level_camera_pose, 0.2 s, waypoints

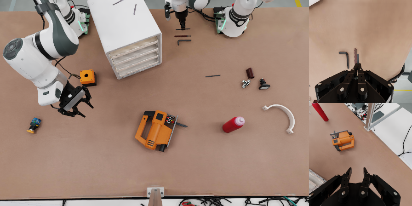R -298 753 236, 30 93 -23, -60 0 -80, 45. L 175 948 849, 21 98 3, -6 -2 100, 6. Camera 1010, -1 94 34, 100 1 0
R425688309530593477440500420045 L544737462521598503494498600006

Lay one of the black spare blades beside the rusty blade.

L544745467521598501497500600000
